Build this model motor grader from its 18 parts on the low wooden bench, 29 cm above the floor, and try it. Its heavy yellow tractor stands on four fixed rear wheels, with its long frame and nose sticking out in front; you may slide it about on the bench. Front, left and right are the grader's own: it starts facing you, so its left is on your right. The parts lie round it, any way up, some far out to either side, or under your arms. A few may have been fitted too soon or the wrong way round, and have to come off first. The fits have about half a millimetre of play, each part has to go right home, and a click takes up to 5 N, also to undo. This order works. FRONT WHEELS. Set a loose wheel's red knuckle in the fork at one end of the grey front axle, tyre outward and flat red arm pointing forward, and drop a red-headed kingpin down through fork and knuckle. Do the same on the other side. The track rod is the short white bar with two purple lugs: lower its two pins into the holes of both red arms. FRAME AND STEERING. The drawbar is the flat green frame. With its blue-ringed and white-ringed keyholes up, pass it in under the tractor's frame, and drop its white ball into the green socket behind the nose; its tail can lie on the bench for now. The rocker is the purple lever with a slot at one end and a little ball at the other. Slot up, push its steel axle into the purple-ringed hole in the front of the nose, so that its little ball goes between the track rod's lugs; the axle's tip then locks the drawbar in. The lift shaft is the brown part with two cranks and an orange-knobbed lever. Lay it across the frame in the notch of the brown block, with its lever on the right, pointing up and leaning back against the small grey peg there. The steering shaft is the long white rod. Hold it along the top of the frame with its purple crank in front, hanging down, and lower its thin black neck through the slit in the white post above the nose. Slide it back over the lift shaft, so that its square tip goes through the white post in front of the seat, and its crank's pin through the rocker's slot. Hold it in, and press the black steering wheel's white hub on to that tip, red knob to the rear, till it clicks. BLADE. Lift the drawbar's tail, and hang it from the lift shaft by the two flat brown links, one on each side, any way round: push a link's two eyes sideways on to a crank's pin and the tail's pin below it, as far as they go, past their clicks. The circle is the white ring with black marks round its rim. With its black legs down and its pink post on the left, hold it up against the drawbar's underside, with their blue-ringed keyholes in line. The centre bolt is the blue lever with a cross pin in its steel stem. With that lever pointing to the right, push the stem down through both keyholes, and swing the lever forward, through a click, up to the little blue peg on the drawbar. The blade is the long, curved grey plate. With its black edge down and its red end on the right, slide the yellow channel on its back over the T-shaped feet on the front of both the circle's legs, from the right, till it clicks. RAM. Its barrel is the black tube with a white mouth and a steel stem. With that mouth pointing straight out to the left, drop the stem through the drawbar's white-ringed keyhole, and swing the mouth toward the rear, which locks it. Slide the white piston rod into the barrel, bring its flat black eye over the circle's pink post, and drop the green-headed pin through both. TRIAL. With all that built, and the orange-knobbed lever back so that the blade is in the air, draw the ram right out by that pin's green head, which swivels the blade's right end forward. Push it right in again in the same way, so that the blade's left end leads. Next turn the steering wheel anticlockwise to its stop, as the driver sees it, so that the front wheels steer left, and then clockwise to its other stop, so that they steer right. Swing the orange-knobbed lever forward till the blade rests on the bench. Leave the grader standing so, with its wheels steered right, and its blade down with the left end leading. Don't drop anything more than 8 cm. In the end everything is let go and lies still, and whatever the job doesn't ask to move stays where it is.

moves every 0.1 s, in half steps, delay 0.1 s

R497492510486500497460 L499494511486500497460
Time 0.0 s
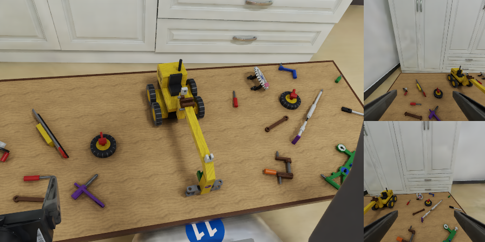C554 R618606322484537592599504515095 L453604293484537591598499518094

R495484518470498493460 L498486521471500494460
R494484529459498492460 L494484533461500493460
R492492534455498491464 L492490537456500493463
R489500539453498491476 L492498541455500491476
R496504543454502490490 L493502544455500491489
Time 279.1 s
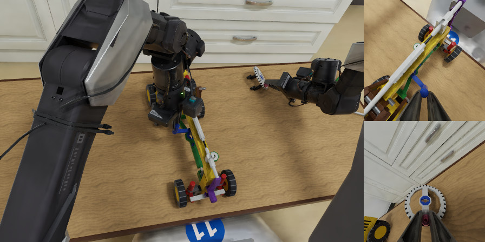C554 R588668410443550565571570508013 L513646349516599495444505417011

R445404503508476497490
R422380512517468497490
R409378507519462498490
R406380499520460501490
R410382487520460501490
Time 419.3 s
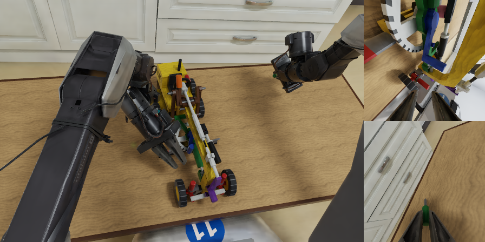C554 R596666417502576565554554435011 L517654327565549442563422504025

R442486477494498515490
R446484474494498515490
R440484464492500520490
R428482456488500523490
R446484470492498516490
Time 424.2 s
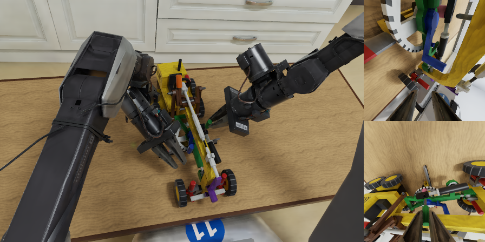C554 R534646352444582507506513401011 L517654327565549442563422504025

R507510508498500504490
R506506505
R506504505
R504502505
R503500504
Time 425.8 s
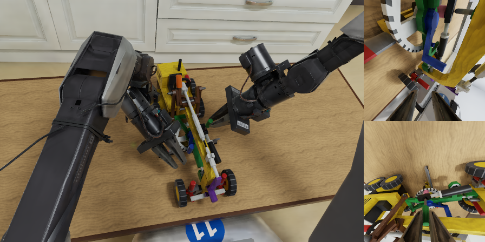C554 R535647353442581506506512401011 L517654327565549442563422504025

hold
R498502499
R499506497
R499508497
R499508497
R501510498
R501510498
R501508498
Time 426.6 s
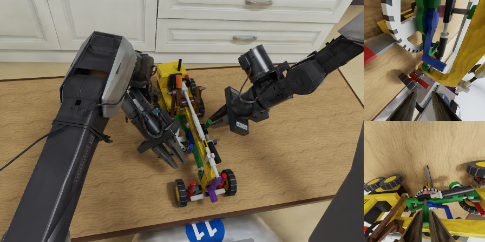C554 R534648353441581506506512401011 L517654327565549442563422504026

R501506498
hold
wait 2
R500504500
R500504500
R500506500
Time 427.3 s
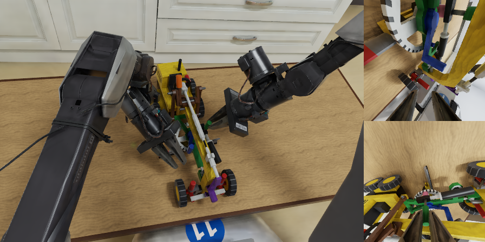C554 R534649353441581506506512401011 L517654327565549442563422504026

R502506501
R502506501
R500506500
R500506500
R500506500
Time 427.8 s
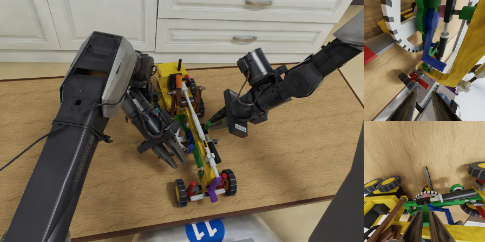C554 R534651353442581506506512401012 L517654327565549442563422504026

R500508500
R500510500
R500506500
hold
hold
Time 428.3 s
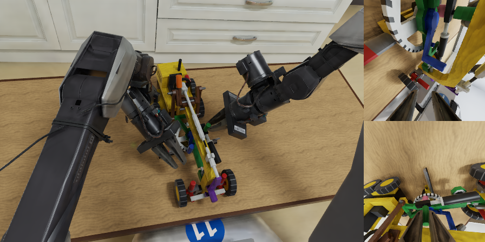C554 R534652353442581506506512401012 L517654327565549442563422504026

hold
R500500500500500500514
hold
hold
R500500500500500500491
R500500500500500500490
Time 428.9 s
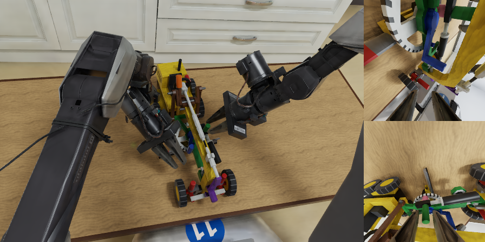C554 R534652353442581506506512401022 L517654327565549442563422504026

R500500500500500500494
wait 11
R493500501
R487502503
R485504503
R486506502
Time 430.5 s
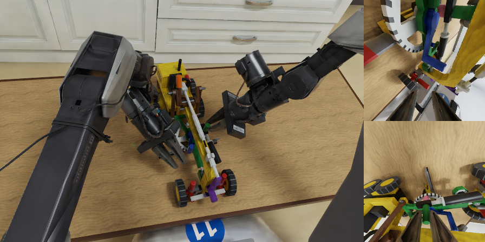C554 R534653354442581506506512401015 L517654327565549442563422504026

R488508501
R488506501
R489502508
R489498517
R485498520
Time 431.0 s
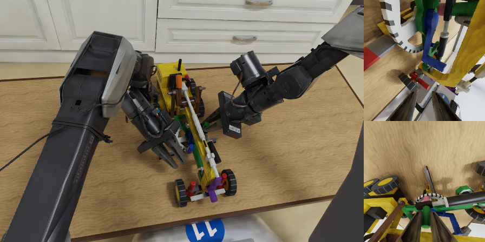C554 R532654354442582505507511401015 L517654327565549442563422504026

R485496517
R486496513
R487496511502502501500
R486496515
R488496514505504503500
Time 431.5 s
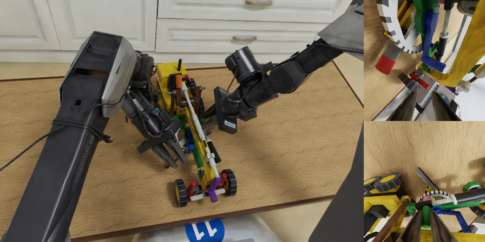C554 R530654357442581505507511401015 L517654327565549442563422504026

R490496515505504503500
R495496509
R497498505
R497498505
R497498505
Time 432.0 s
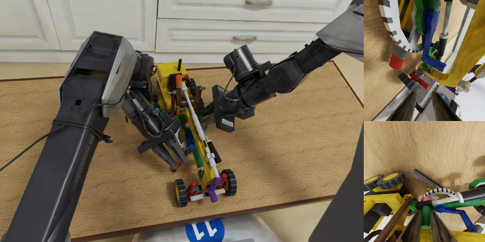C554 R528653358442581508505513401015 L517654327565549442563422504026

R497496505
R497496505
R498498504
R498498504
R498498504
R498498504
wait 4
R502498496
R505496491500498500500
R507498486497498501500
R507500481
R507500481496496500500
R509502478495496497500
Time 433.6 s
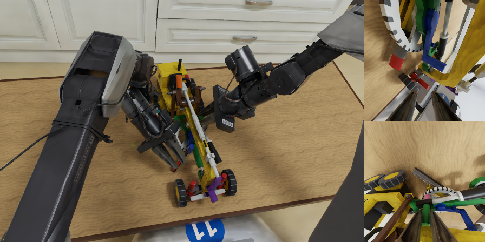C554 R528653358441580509505515401015 L517654327565549442563422504026

R514506473495496497500
R516508470
R517508466
R518508464
R516508461
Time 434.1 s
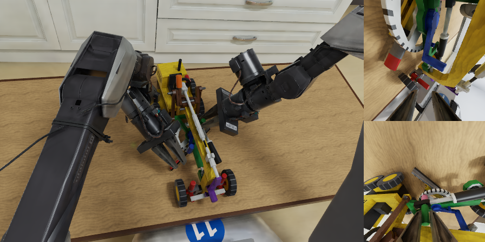C554 R530653356440580509505515401015 L517654327565549442563422504026

R512508459
R506506458
R503506459495496497500
R501506462495496497500
R500506464495494497500
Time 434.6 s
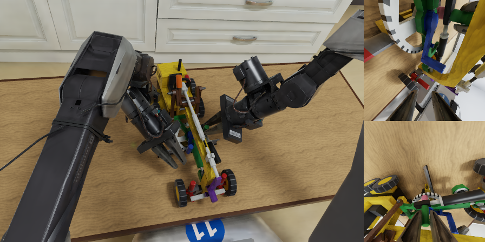C554 R532654352441580510503515401015 L517654327565549442563422504026

R500506462494494499500
R501506467494494499500
R502506470492494498500
R503506472492494498500
R502506474493494496500
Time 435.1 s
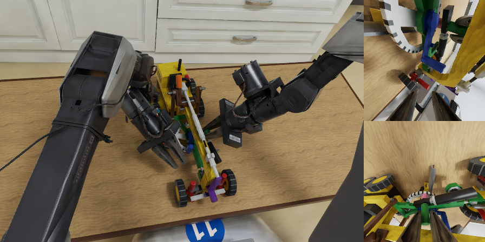C554 R532654349441580509504514401015 L517654327565549442563422504026

R503506477493494496500
R505506478493496496500
R503504481494496499500
R503504481494496499500
R503504486
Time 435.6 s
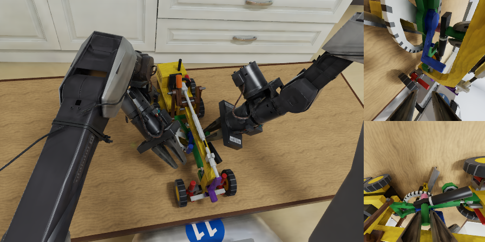C554 R532654347441580507506512401015 L517654327565549442563422504026

R503504490
R502504492
R502502492
R502502492
R503502495
R501504494
R503502495
R503502495
R500502496
R500502496
R500502496
R500502496
R502502496
R500502496
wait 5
R503500504503502499508
R504500509504502500508
R503500511
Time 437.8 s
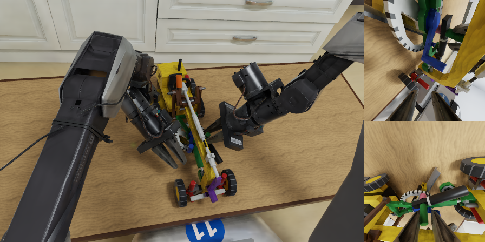C554 R532654346441580505507512401021 L517654327565549442563422504026

R502498514504504500500
R513484514
R526470511
R527454518506498501500
R519446528508494502500
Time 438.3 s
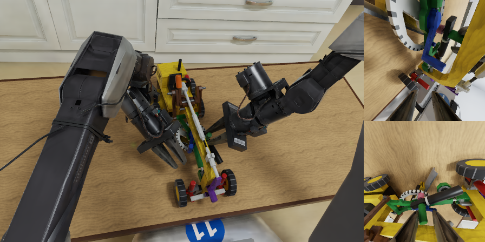C554 R534652345441581505508512401023 L517654327565549442563422504026

R494442546512486508500
R471440570520478515500
R459434589526478520500
R464434587526480520500
R471434582527480518500
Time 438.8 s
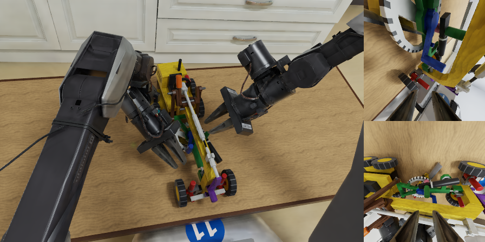C554 R531641347437577493531517406023 L517654327565549442563422504026

R476430582527480518500
R479430581528480521500
R482432579528480521500
R488442575528482519500
R491446574530482520500
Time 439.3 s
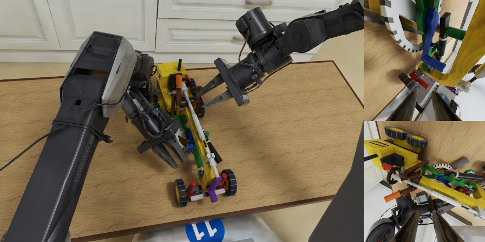C554 R526628356429568484551535421023 L517654327565549442563422504026

R494456573529482522500
R495462572529484522500
R499476572529486522500
R500482570531486523500
R505494570532486521500
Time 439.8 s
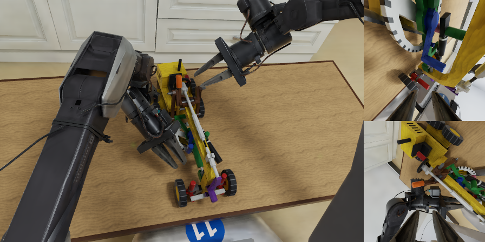C554 R523620363421557478558557442023 L517654327565549442563422504026

R505502570532488521500
R507514569531488523500
R510522568533490524500
R514534570533492524500
R515538571533492524500
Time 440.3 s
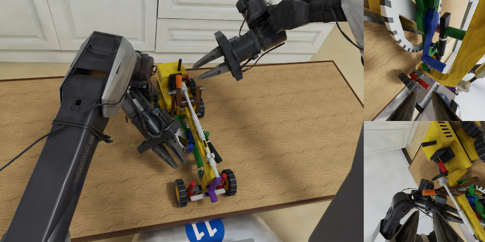C554 R523623370415545472553578466023 L517654327565549442563422504026

R520542571536494523500
R524548566534494522500
R524546562532496521500
R524540558529500517500
R521534551527502514500
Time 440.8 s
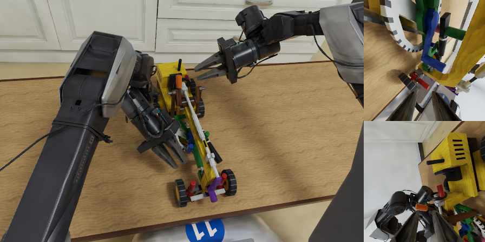C554 R525632378410532470537592489023 L517654327565549442563422504026

R517514542520504508500
R509508539519504507500
R504506536519504507500
R501506537520504508500
R501510532519504507500
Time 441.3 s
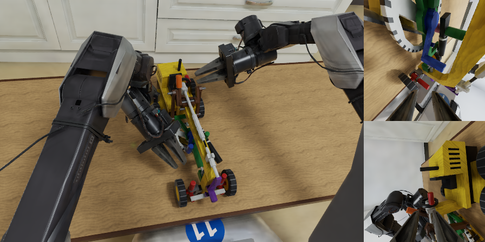C554 R526638380409528470530595497023 L517654327565549442563422504026

R501508534519504507500
R503506533520504508500
R503504533520504506500
R506498532516506504500
R507494530513506502500
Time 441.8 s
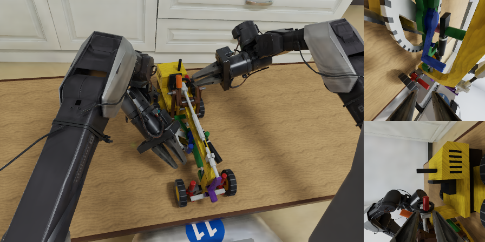C554 R524641381408524470525597503023 L517654327565549442563422504026

R509490531513506500500
R509488531513506500500
R508488533513506500500
R508488533513508500500
R508492524511506501500
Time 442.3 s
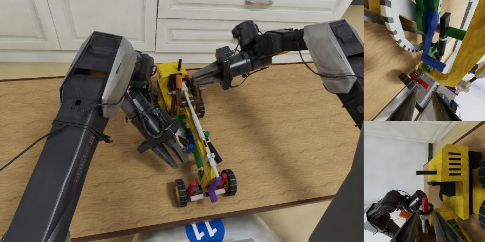C554 R525641382408525471525597505023 L517654327565549442563422504026

R505494512
R501496507
R500498504
hold
hold
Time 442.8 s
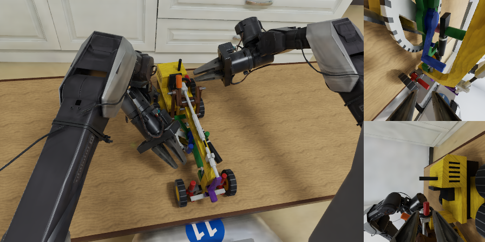C554 R525640384407526474524597508023 L517654327565549442563422504026

hold
R477506493
R457512487498500499500
R464510484
R466512478
R470510484
R477506488500498500491
